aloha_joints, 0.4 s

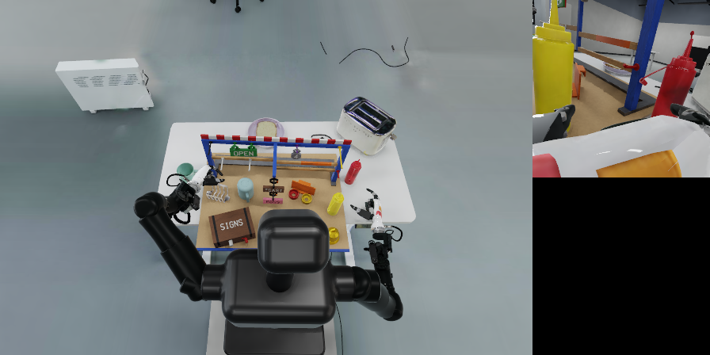R joints -6 -21 87 75 -73 -8 15, 440 -378 102, 69 73 4, 71 -68 18, 95, tips -47 91 189, -47 207 191, -51 123 149, -71 125 142, -93 128 136. L joints -115 40 71 -99 -12 26 -26, 469 236 204, 22 -91 -34, 89 33 -31, 29, tips -1 134 171, 5 188 184, 17 140 131, 32 150 122, 53 158 115. Camera -172 33 1299, 51 1 -86, 3 -100 0
[-2.013, 0.701, 1.247, -1.734, -0.210, 0.453, -0.450, 0.31, -0.001, 0.134, 0.171, 0.005, 0.188, 0.184, 0.017, 0.140, 0.131, 0.032, 0.150, 0.122, 0.053, 0.158, 0.115, -0.110, -0.369, 1.512, 1.300, -1.275, -0.134, 0.266, 1.00, -0.047, 0.091, 0.189, -0.047, 0.207, 0.191, -0.051, 0.123, 0.149, -0.071, 0.125, 0.142, -0.093, 0.128, 0.136]

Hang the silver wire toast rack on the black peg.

[-1.974, 0.677, 1.321, -1.681, 0.028, 0.566, -0.496, 0.29, -0.001, 0.134, 0.171, 0.005, 0.188, 0.184, 0.017, 0.140, 0.131, 0.032, 0.150, 0.122, 0.053, 0.158, 0.115, -0.110, -0.369, 1.512, 1.300, -1.275, -0.134, 0.266, 1.00, -0.047, 0.091, 0.189, -0.047, 0.207, 0.191, -0.051, 0.123, 0.149, -0.071, 0.125, 0.142, -0.093, 0.128, 0.136]
